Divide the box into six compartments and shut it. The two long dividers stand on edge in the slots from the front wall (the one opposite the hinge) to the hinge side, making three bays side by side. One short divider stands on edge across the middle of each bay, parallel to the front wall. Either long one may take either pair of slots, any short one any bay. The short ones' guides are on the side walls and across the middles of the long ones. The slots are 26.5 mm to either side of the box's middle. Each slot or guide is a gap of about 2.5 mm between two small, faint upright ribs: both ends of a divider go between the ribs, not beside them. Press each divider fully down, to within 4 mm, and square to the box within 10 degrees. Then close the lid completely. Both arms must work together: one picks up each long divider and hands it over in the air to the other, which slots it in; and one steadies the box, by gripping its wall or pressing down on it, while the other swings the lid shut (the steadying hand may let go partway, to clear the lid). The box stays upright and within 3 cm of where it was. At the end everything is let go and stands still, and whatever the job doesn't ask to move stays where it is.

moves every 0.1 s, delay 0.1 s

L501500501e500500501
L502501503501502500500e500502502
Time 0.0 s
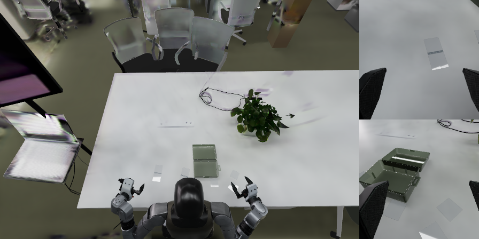C556 R580752317466526590594506534083e565755248 L440753316530558575593498464082e442750252

L505501506502504499500e500503504
L508502510503506499500e500505507
L511502513504508499500e500506510
L514503516504510499500e500508513
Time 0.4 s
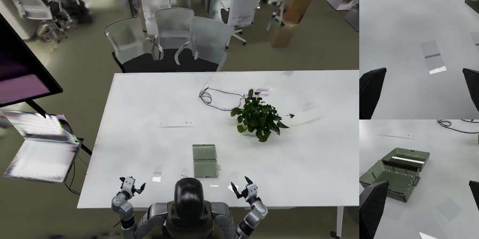C556 R580752317466526590594506534083e565755248 L443754320537555575591497458082e442751255

L517503518505512499500e500508515
L520503521506513499500e501509518
L524503523507515499500e502509520
L529503524508517499500e502509523
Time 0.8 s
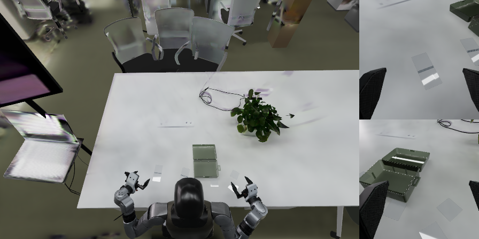C556 R580752317466526590594506534083e565755248 L450754327550548572583499444082e442754261

L534502525509520500500e503509525
L539501525510522501500e503508528
L544499524510523502500e504506530
L548499522511524503500e505505531
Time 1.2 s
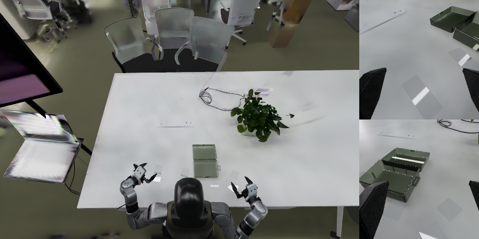C556 R580752317466526590594506534083e565755248 L462754336567539563566506425082e443757271

L552497520513526504500e506503533
L556497516514527506500e507501534
L559496512515529507500e508499535
L561497507515530509500e509496536
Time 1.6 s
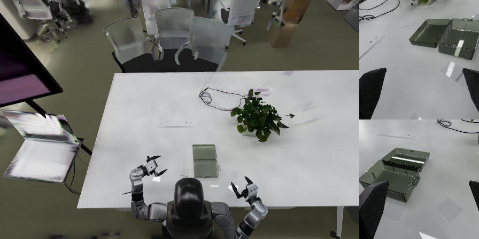C556 R580752317466526590594506534083e565755248 L481752343583534545539523411082e445758283

L562498502516531510500e510494536
L561500496517531511500e511491535
L559502491518532512500e512489534
L556504486519532514500e513487533
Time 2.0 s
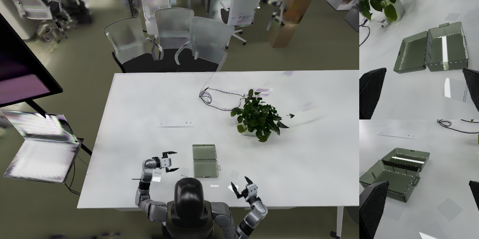C556 R580752317466526590594506534083e565755248 L502751344590539519501543410082e449755296

L551507482520532515500e513484532
L545511480520532516500e513482530
L538515479520531517500e514480528
L531519479520531518500e514479526
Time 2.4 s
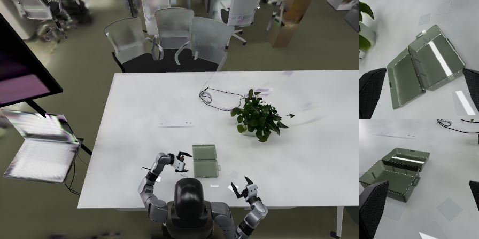C556 R580752317466526590594506534083e565755248 L518754338584554496459558429082e453749306

L523522479520530518500e514477524
L515523482520529519500e513476521
L507524485519528520500e513475519
L500525490518527520500e514475517
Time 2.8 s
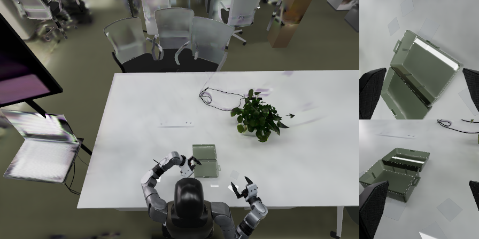C556 R580752317466526590594506534083e565755248 L524763332564575484426556463082e458741314

L494524494517525520500e513475515
L488522498516523520500e512476513
L484519502515522520500e511476511
L481515506514520519500e511477509
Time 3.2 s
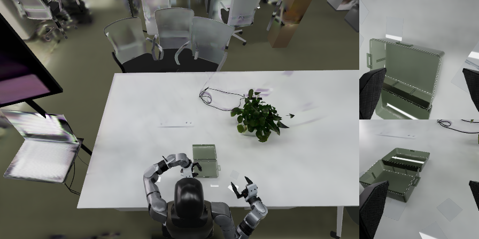C556 R580752317466526590594506534083e565755248 L520772330538591484407538496082e462733319

L479512509513518518500e510478507
L478508511512515517500e508480505
L478505512511513516500e508481504
L480502513509511514500e507483503
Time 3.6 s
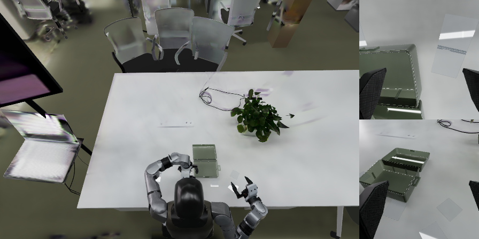C556 R580752317466526590594506534083e565755248 L511776333514599491403516518082e465726321

L483499512508509512500e506485503
L486497511507507509500e505487502
L490496510506506507500e504489501
L494495509504504504500e503492501
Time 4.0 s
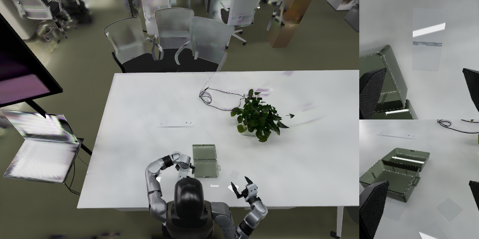C556 R580752317466526590594506534083e565755248 L505778335501600496404502528082e466723322

L499495507503502501500e502494501
L502494505503501500500
L504493505503501499500
L504493505503501499500
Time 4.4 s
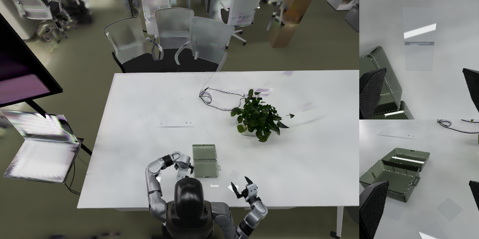C556 R580752317466526590594506534083e565755248 L504778336498600497404499529082e466722322

L504493505503501499500
L503495503
L503497502
L502498502
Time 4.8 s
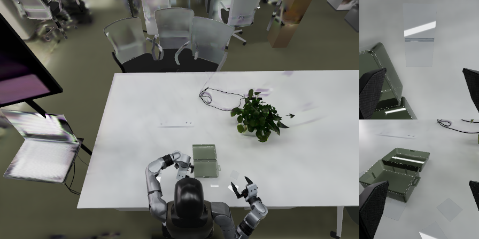C556 R580752317466526590594506534083e565755248 L505777337499600499404499529082e467721322

L501498501
hold
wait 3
L500506499500499500486
L500511497500499500486
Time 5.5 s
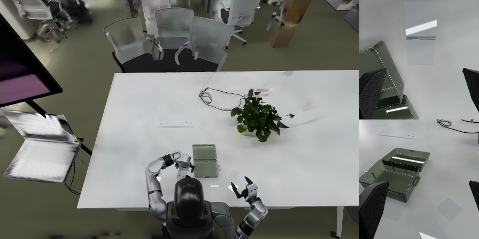C556 R580752317466526590594506534083e565755248 L505776337499600499404499529077e467721322

L501516494500499500492
L501515494
L500516496
L499517497
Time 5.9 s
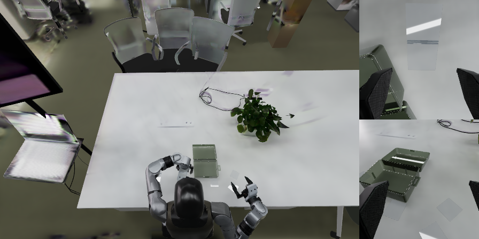C556 R580752317466526590594506534083e565755248 L506781336500600500404500528069e466724322

L499518498
L499517499
L499516499
L498514499
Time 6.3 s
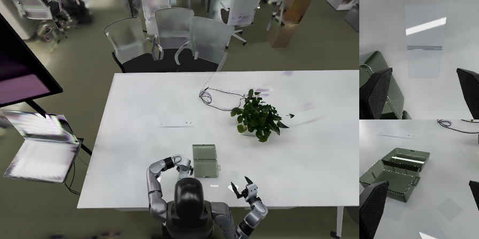C556 R580752317466526590594506534083e565755248 L506786335500600500404500529069e467726322

L498513498
L498513498
L499512498
L499511498
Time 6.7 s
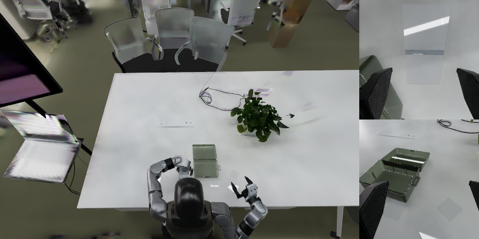C556 R580752317466526590594506534083e565755248 L506790336500600500404500529069e468728322

L498510498
L498508498
L499507498
L499508497
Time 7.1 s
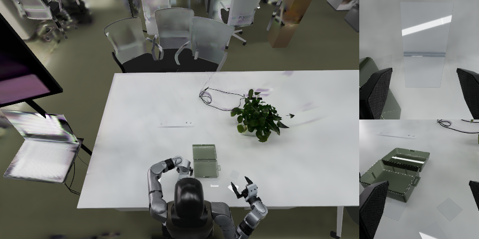C556 R580752317466526590594506534083e565755248 L506791336500600501404500528069e468729321

L498508497
L498508497
L499508497
L499508497
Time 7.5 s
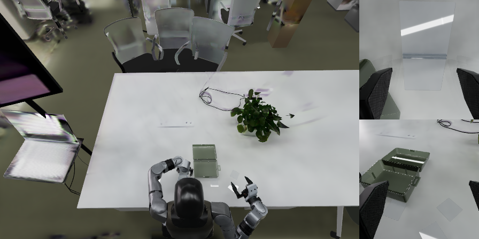C556 R580752317466526590594506534083e565755248 L506793336500600501404500528069e468730321

L498508497
L498506497
L498506497
L499507496
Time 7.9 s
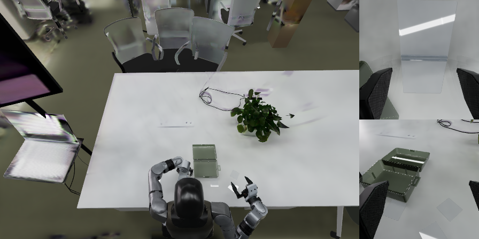C556 R580752317466526590594506534083e565755248 L506794336500600501404500528069e469731321

L499508496
L499508497
L498508497
L498506497
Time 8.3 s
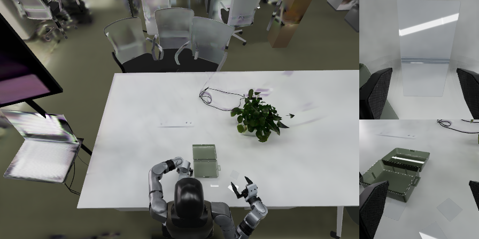C556 R580752317466526590594506534083e565755248 L506796336500600501404500528069e469732321

L498505496
L499504497
L499503496
L499503496
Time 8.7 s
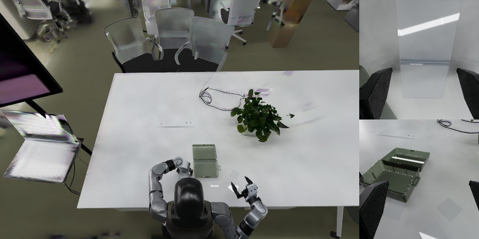C556 R580752317466526590594506534083e565755248 L506796336500600501404500528069e469732321

L498503496
L498503498
L498503498
L498503498
L498502498
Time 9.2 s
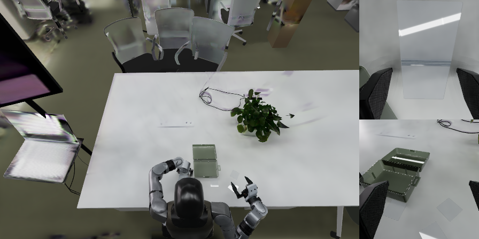C556 R580752317466526590594506534083e565755248 L506796336500600500404500528069e469732321

L498502498
L498502498
L499502498
L499502498
L498502498
L499502498
L499502498499500501473
L499502498499500501473
L498502498499500501485
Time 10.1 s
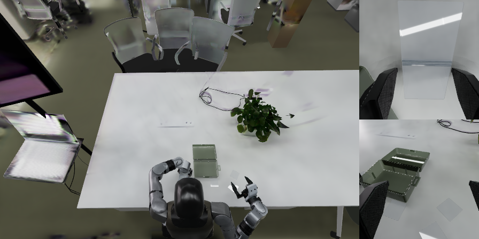C556 R580752317466526590594506534083e565755248 L506796336500600500404500529050e469732321

L498501498499500500492
L498501498499500500492
L498501498499500501492
L498497499
L498493499
L499488499
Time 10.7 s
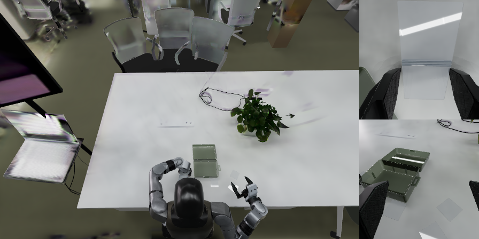C556 R580752317466526590594506534083e565755248 L505796335499600499404499528050e469731321

L502483500
L505480501
L506478502501500497490
L506478502501500497490
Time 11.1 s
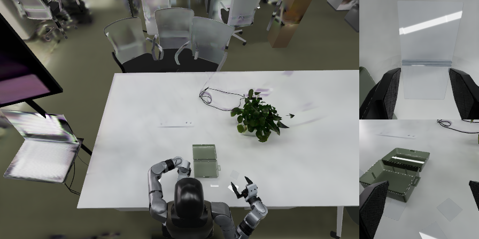C556 R580752317466526590594506534083e565755248 L504792335497600499404498529050e468729321

L506478502
L507478502
L506482502
L506482502
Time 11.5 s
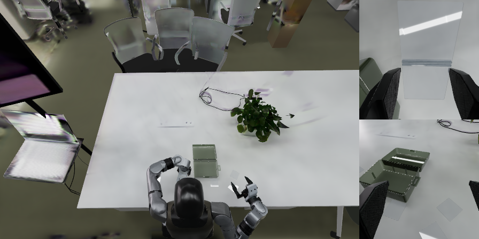C556 R580752317466526590594506534083e565755248 L504786335497600499404498529050e467726322

L506480502
L506478502
L506478501
L505482502
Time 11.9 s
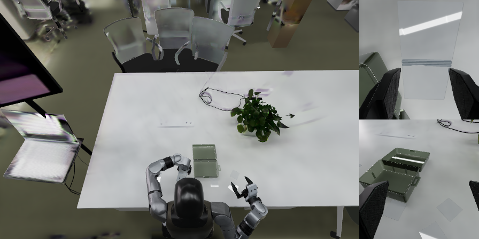C556 R580752317466526590594506534083e565755248 L504781335497600499404498529050e466724322

L506488502
L505492502e501491501
L505493502e501492501
L504495501
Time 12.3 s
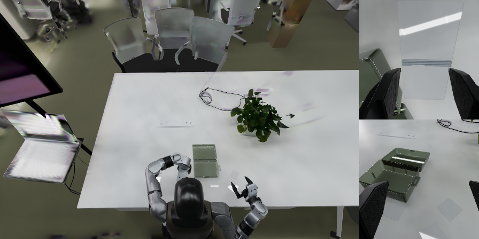C556 R580752317466526590594506534083e565755248 L504779335497600499405498530050e466722322

L504496501
L504496502
L504496502
L503496502
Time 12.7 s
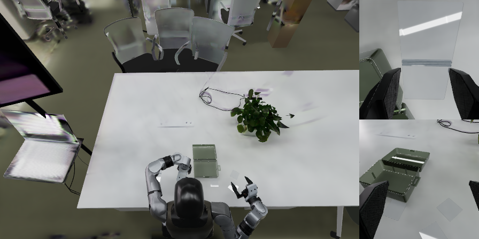C556 R580752317466526590594506534083e565755248 L505779335498600499404499529050e466721322

L502498501
hold
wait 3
L515492500495495490490e499500500
L546467504486484465490e496502499
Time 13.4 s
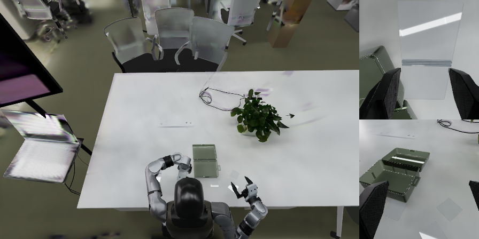C556 R580752317466526590594506534083e565755248 L507778335502600498404502528050e466721322

L569436513479475443490e492503498
L561430518481477445490e493504498
L534453513489487467490e497502499
L513479505495495486490
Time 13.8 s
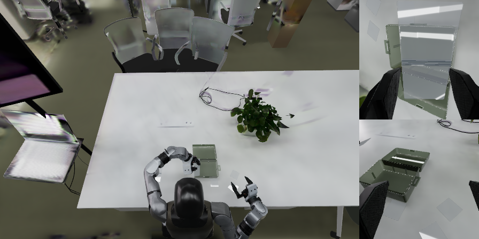C556 R580752317466526590594506534083e565755248 L526759341557581488418557498050e464721322

L503494500498499496490
L502498499
hold
hold
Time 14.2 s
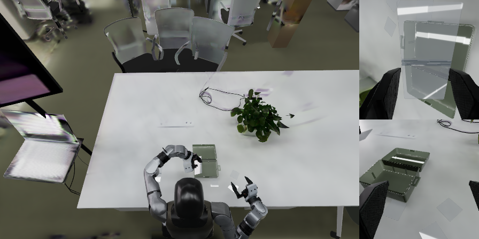C556 R580752317466526590594506534083e565755248 L526758341559580488420559497050e464721322

R500499502500499499500e501500501
R499498507502498496500e504499503
R498495514503496493500e509499506
R497492521505493488500e514497510
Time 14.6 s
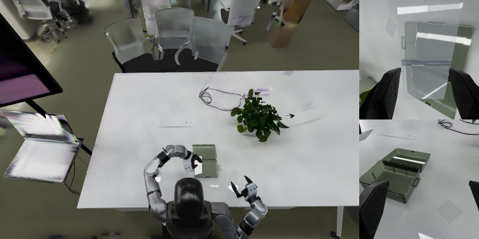C556 R579751319464526590593502537083e567755250 L526758341560579488420560496050e464721322

R494489528508491484500e519496514
R490486534510489481500e521494516
R485482538512487479500e524491520
R479479540515486477500e525488523
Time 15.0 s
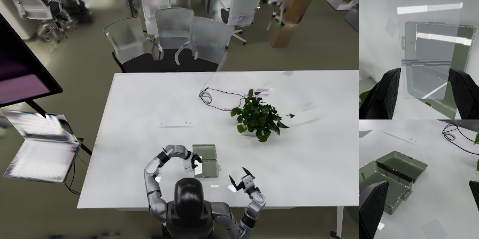C556 R576746331458525587585477548083e574752255 L527758340560579488420560496050e464722322

R473477539517485476500e525485525
R467475537519483475500e525481526
R461473533521481474500e524477528
R456474527522480475500e522474528
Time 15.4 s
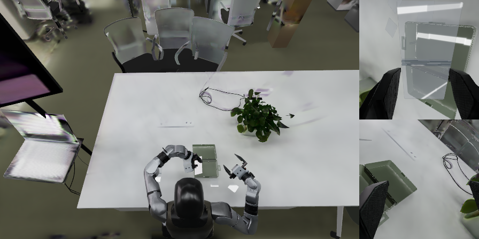C556 R565737344447520582561442554083e583746264 L527758340560579488420560497050e464722322

R453477520522479476500e519470527
R453481512521479477500e516467525
R454486504520478479500e512465523
R458490497519477481500e509463520
